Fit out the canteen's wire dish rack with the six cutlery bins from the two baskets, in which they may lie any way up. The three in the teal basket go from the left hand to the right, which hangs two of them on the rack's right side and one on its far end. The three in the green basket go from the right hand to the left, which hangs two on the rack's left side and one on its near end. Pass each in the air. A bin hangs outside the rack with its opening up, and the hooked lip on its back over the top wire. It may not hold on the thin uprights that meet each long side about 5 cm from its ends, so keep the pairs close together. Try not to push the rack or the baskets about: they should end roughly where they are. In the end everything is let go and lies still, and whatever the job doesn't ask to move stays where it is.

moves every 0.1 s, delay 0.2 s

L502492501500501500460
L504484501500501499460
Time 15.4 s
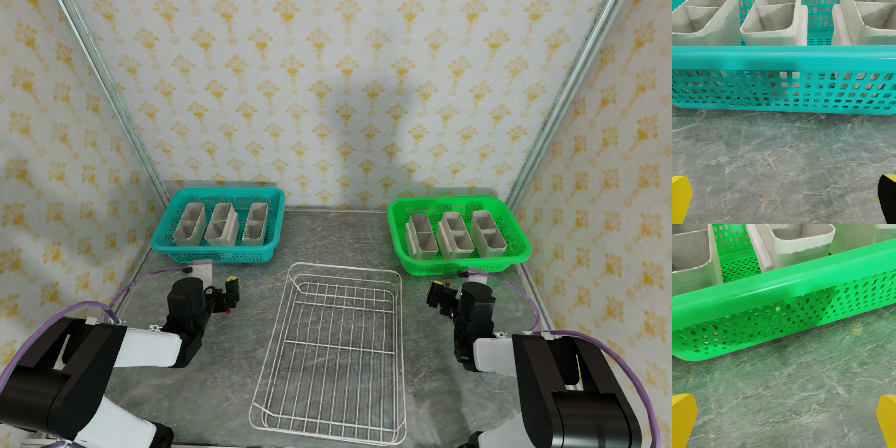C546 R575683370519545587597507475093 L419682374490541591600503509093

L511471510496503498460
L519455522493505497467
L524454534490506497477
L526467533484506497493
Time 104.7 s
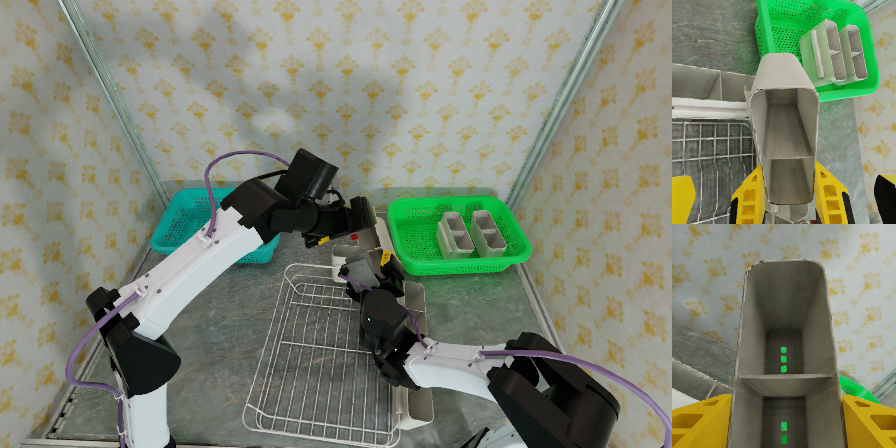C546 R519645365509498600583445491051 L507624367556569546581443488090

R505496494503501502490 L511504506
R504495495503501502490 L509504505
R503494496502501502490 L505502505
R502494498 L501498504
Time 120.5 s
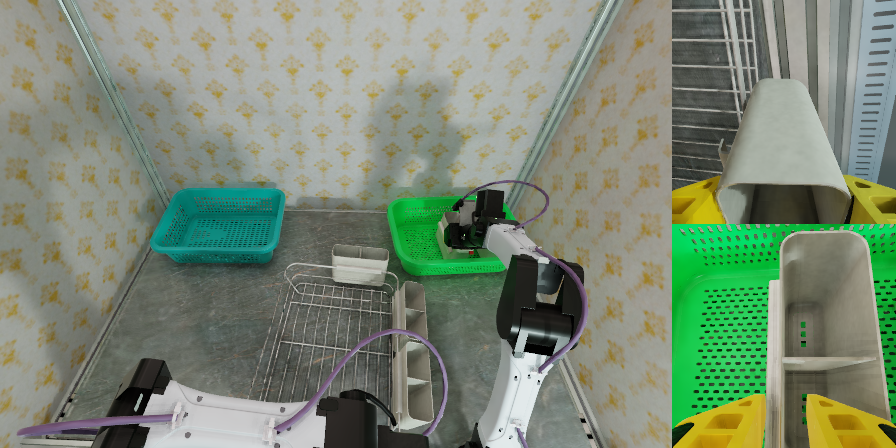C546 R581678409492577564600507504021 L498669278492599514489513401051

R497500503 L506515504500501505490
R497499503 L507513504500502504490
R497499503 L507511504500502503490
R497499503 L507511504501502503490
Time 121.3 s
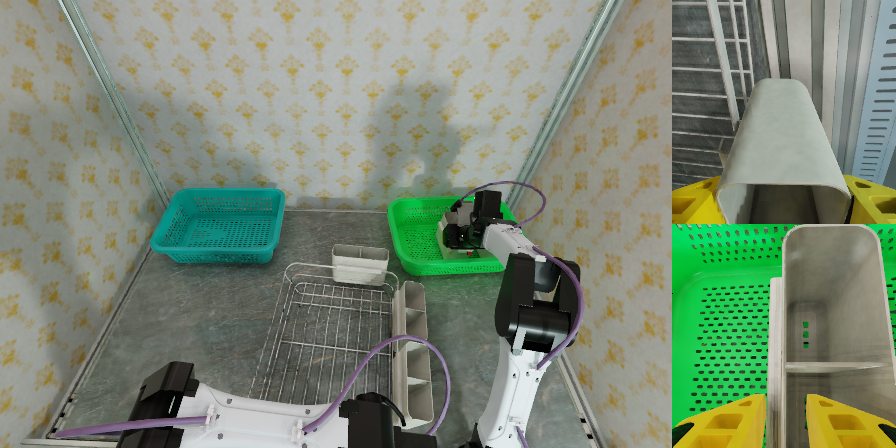C546 R580679410491577563600508505021 L499675279484598513490512401051

R501499502 L507507504
L506507503
L507507503
L506507503
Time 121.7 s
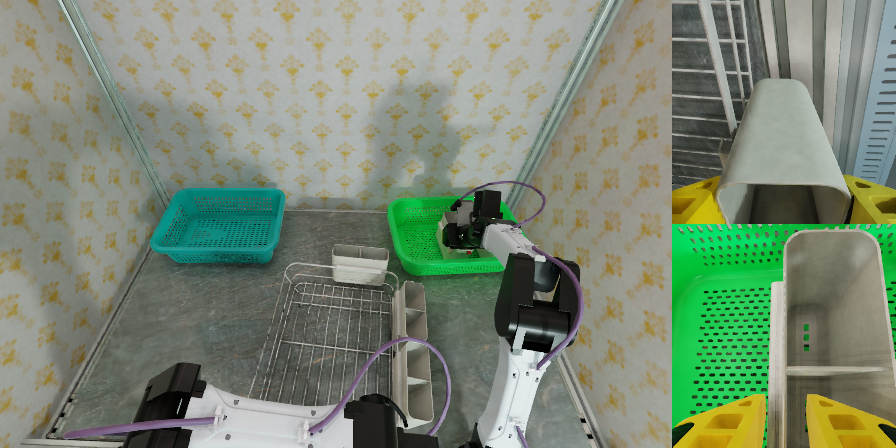C546 R580679410491576564600507504021 L499676279483598513490512401051

L506507504
L507507503
L507506503
L506504503
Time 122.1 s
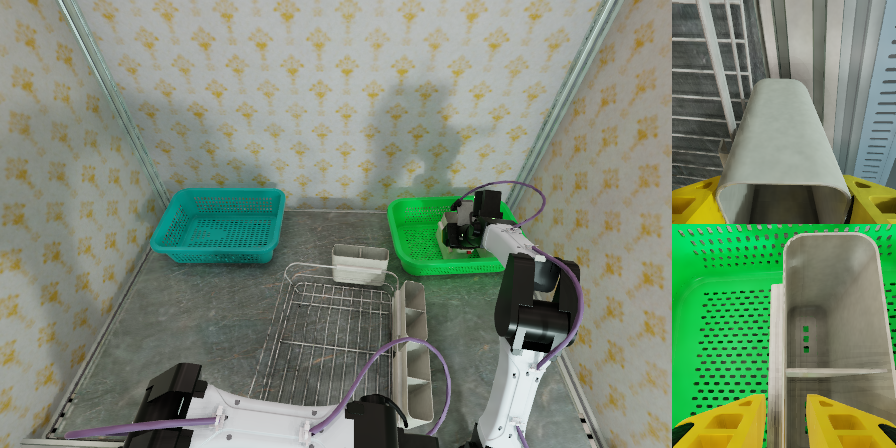C546 R580679411491576564600508504021 L499677279482597513489512401051

L504504502
L504503502
L503503501
R500501499499500500479 L503503501500501500528
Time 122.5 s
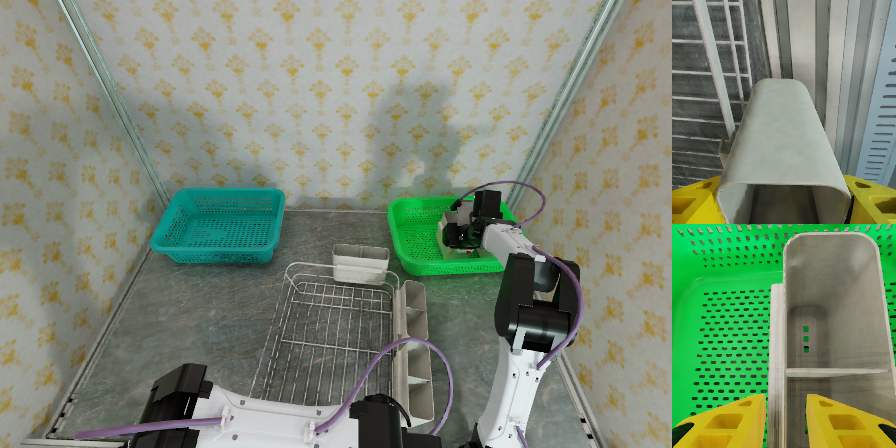C546 R580679411491576564600508504021 L500677279482597514489512401051

R500501500500499500479 L502503501500501500528
R500501500500499500493 L502503500500501500524
L499497498
L497494496
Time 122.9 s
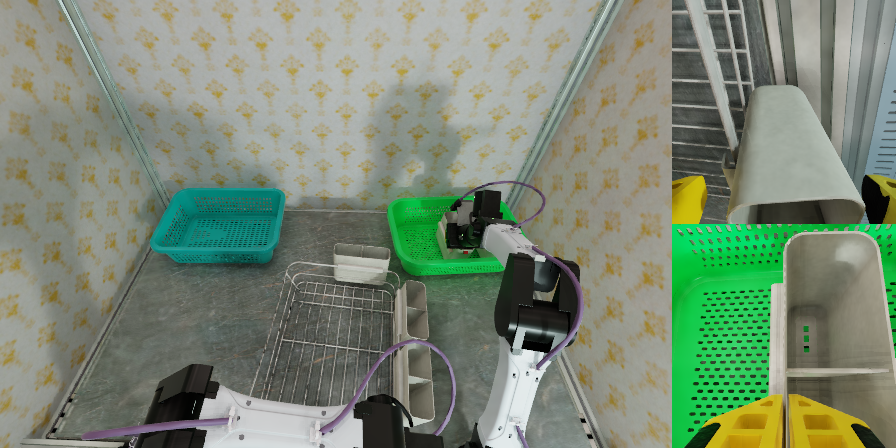C546 R580679411492576564600507504003 L501679280482597515487513402078

L496494496
R500495499 L497487495499498497500
R500490499502500500498 L497479495499499495500
R500479498504500500498 L498467494499499490500
R500469497506500499498 L499455493498499486500
R500455497509500499498 L502453496498500483500
R500441497513500498498 L504458498498501483500
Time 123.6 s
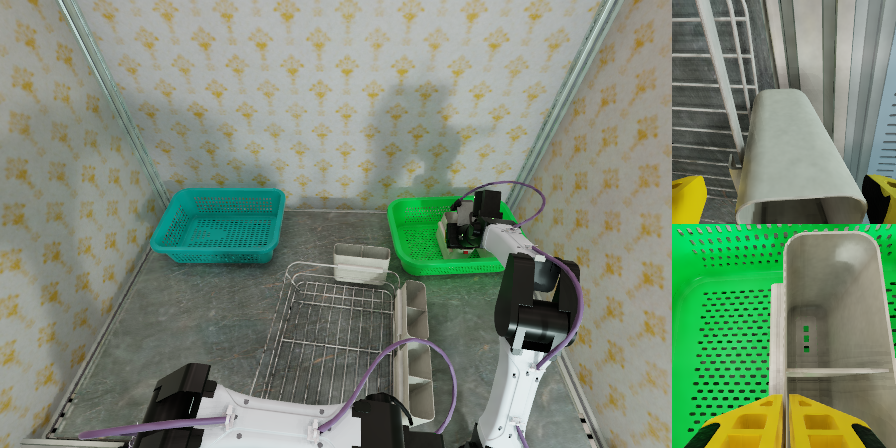C546 R580679411492576564600507504003 L502677281485598515487513402078

R500428495515500498498 L504465504497502484500
R499422494517500498498 L504470509496503484500
R499427492516500498498 L503473511496503484500
R498432490515499498498 L500475517496504484500
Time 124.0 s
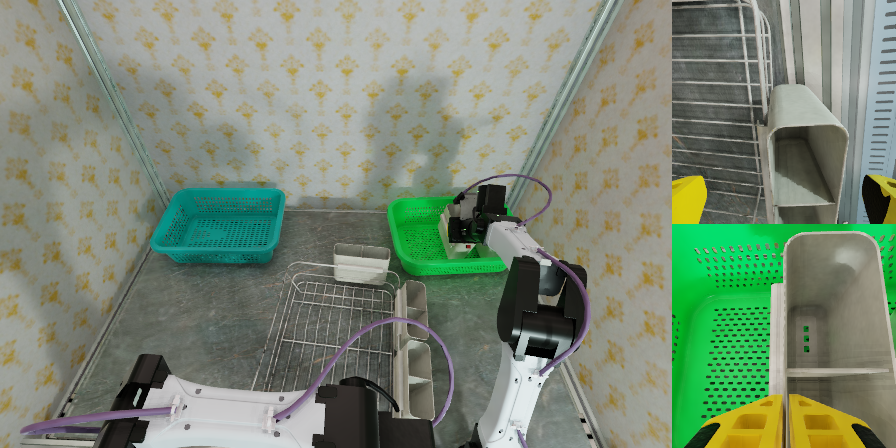C546 R580670411493572569600506505003 L502665281500599515488515402078

R496434489514498498498 L500478520495505484500
R495435487514497498498 L501479522495506483500
R487438479514493498498 L503479525496507482512
R479442471514488497498 L504478525496508481512
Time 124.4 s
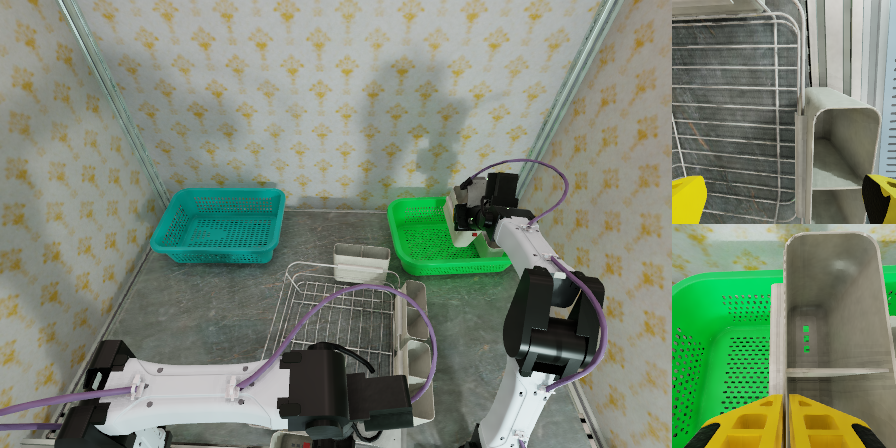C546 R580655410494564577600503505003 L501659289512598513489515402078

R474449467513485497498 L506479523497508481507
R469465463509482498498 L507479522497509481500
R467478460506480498498 L507479521497509481500
R466488456503479498498 L507478522497510481500
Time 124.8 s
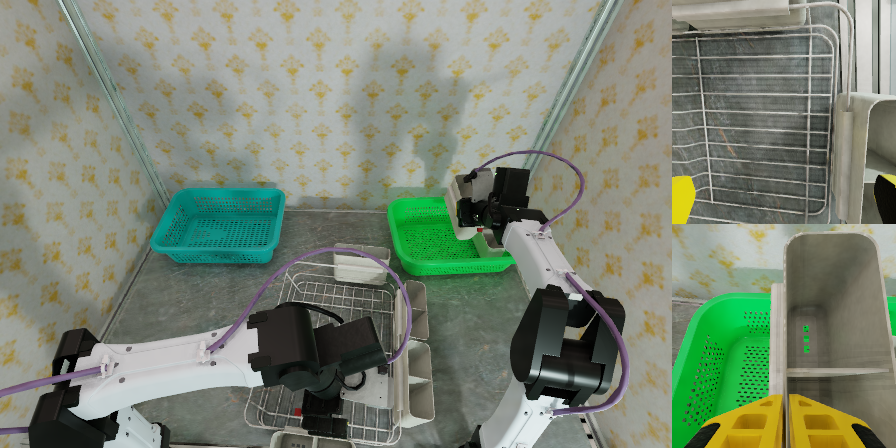C546 R577643403490557581599500512003 L500654300525596511488514402090

R472489464503482498498 L507482513498509484500
R470487462503482498498 L508480514498509483500
R468488458503480498498 L507479516498509482500
R465490453502479498498 L507476520498509480500
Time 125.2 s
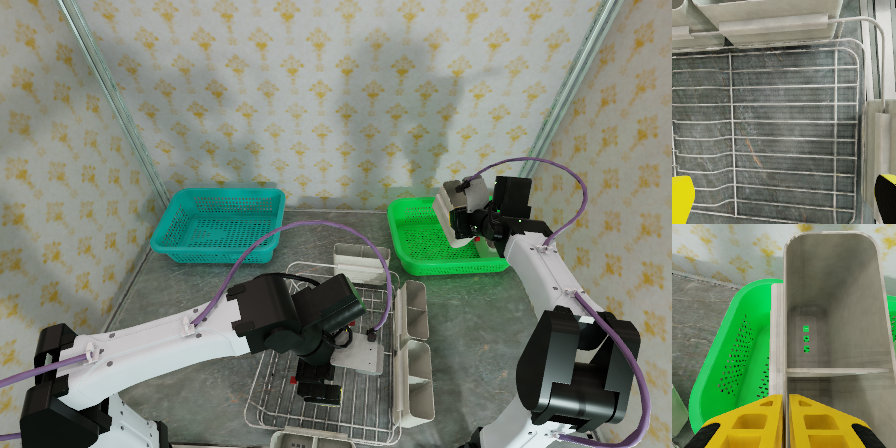C546 R569643395480557580597498526003 L500651310535593508487514402090

R463490450502478498498 L505474525499509479500
R463491449503477498498 L507472524499511478500
R464493450502478498498 L508472521500511478500
R464494449502477499498 L509470522500511478500
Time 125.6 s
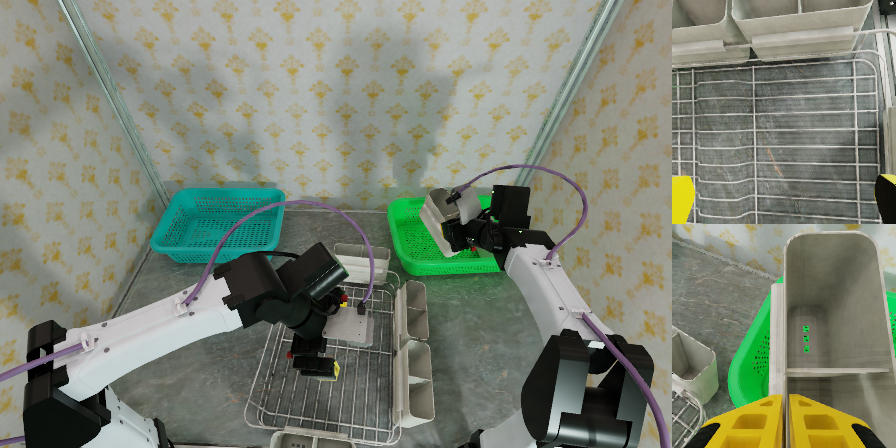C546 R561642385469558576591495541003 L499648319546589505486513402090

R464495449502477499498 L510468523501512477500
R465496448501478499498 L511467524501511477500
R465497447501477499498 L512468525500511478500
R465497446501477499498 L513472525499512479500
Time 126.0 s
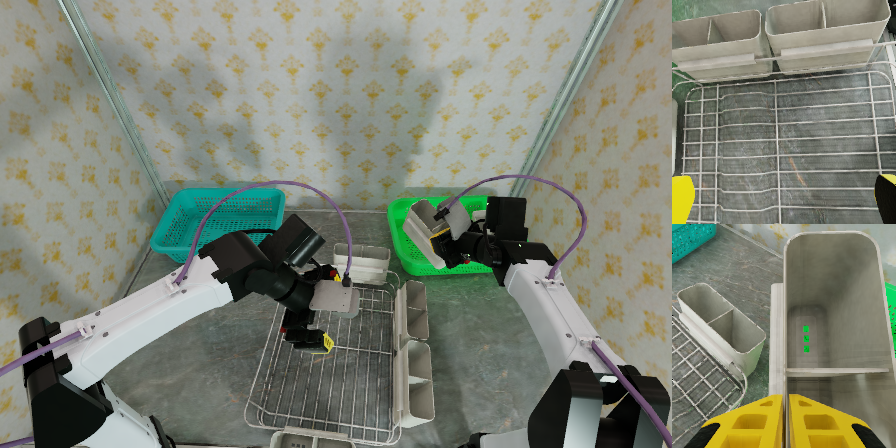C546 R552642374458558570582492556003 L497643329557582502484513402090

R467498447501478499498 L512475524498512480500
R467499446500478499498 L509476522497511480500
R467499445500478499498 L508476520497511480500
R469500447500478500498 L507476518496511481500
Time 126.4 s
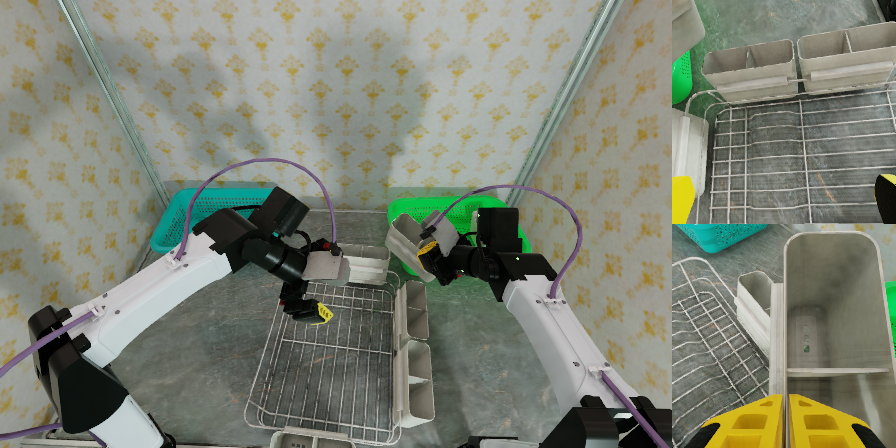C546 R543642363448559562570488570003 L498638340568573498482514403090

R473501449499480500498 L510479514496511483500
R477501454499482500498 L511483509496511485500
R481501459499485500498 L511486503496510487500
R483501462499487501498 L510487501496509488500
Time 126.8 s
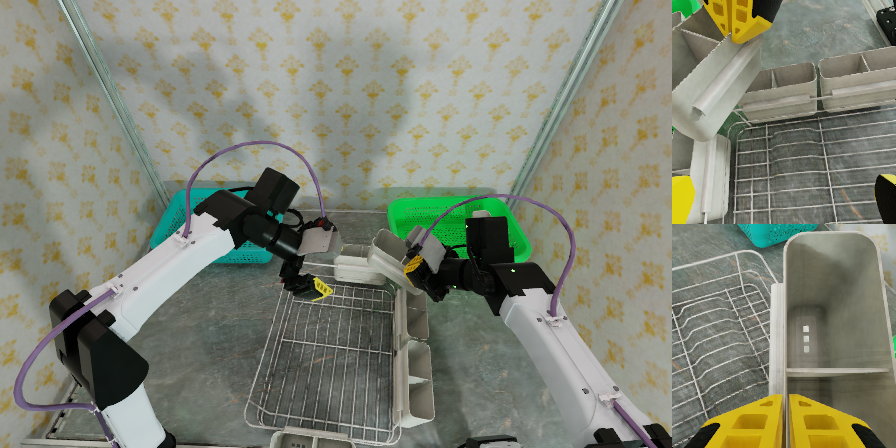C546 R534643353440561552557486581003 L498634349577564493479515403090

R487501466498489501498 L508488501496508489500
R491500472498491502498 L507489499497506491500
R492499475499492502498 L508492499497506492500
R491498476500492502498 L509493499497506492500
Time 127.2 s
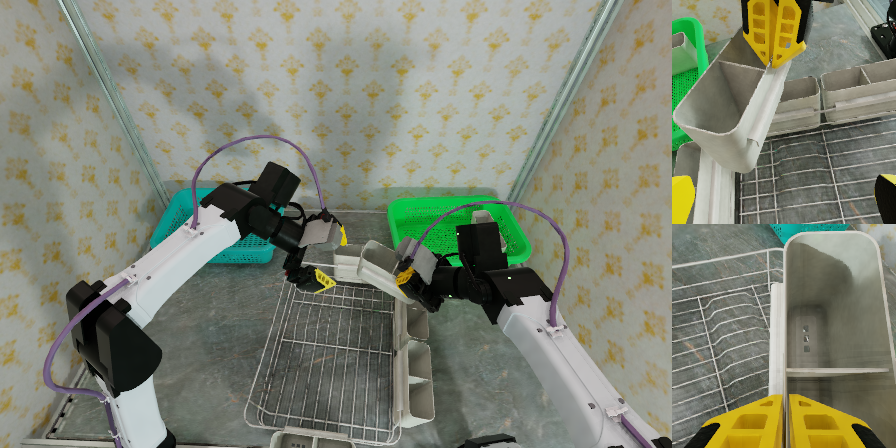C546 R530643347437563546549485586003 L500633352580559489476514404090

R490497475500492502498 L511494501498506492500
R490497474500492502498 L511495502498505493500
R492497475500492502498 L511494502498505493500
R493498476500493502498 L511492502499505492500
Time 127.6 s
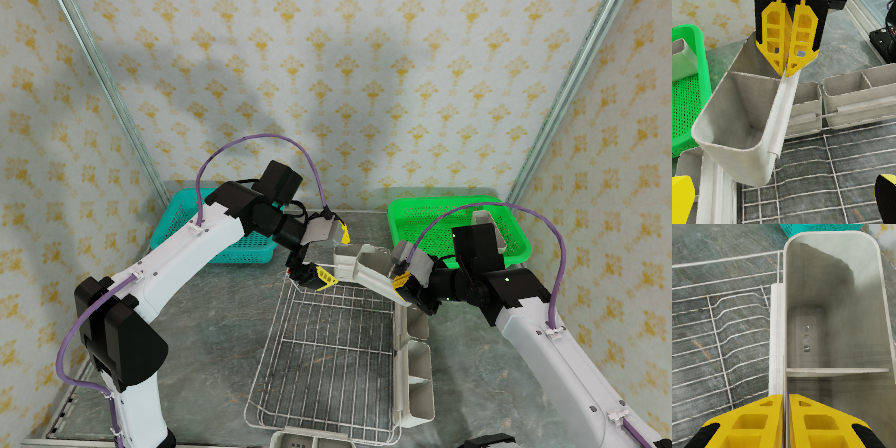C546 R528643345436563544545484588003 L501633353581558487474514404090

R495499479500494502498 L509492499499505493500
R497499480499495502498 L507492497498505493500
R498499482499496502498 L507492497499504493500
R498499482499496502498 L506492496498504493500
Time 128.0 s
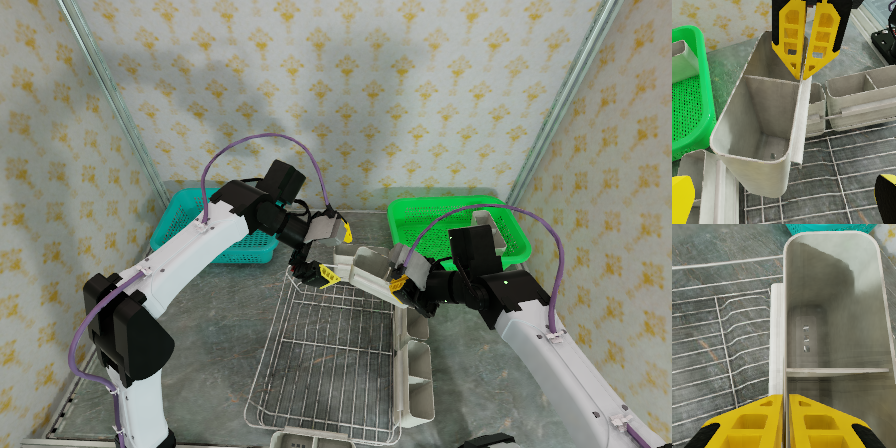C546 R527643343435562543542483589003 L503634354581557486474514405090

R498499482499496502498 L506493497498504494500
R498498484499496502498 L506494497499504494500
R498499490499497502498 L505495499499503496500
R498501495 L503496500500502497500
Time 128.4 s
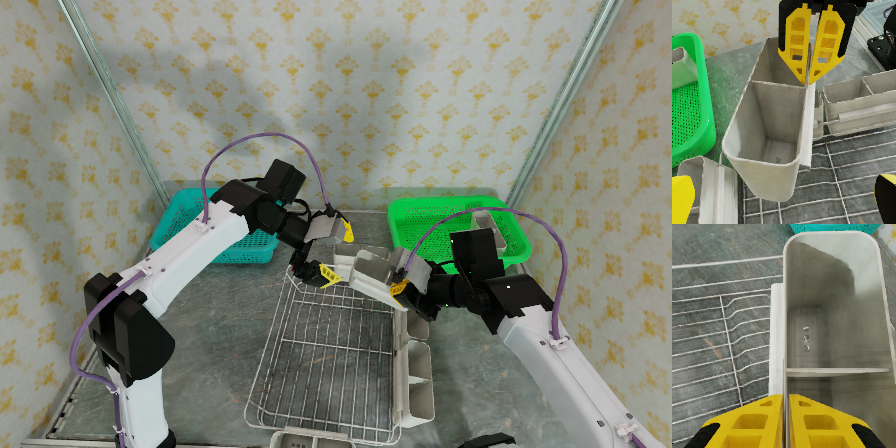C546 R527643341434562542541483589003 L503633353582555484472513405090

R499502498 L502497501
hold
hold
hold
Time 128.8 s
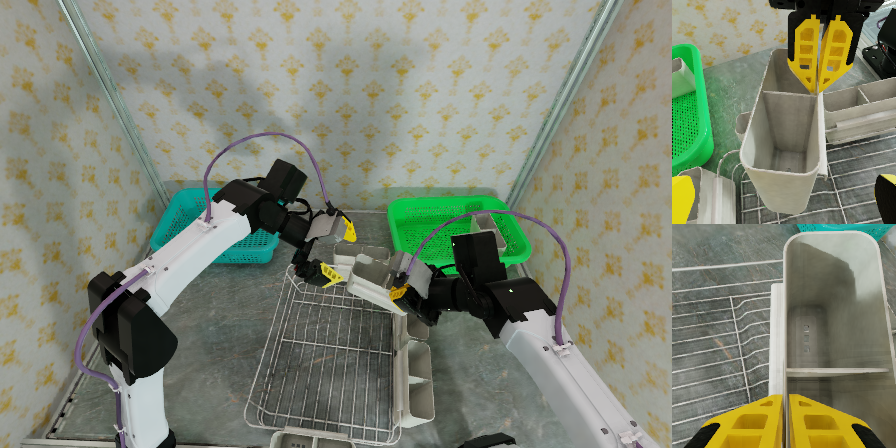C546 R526643339432562540539484591003 L504632353584552481471513405090

hold
hold
hold
hold
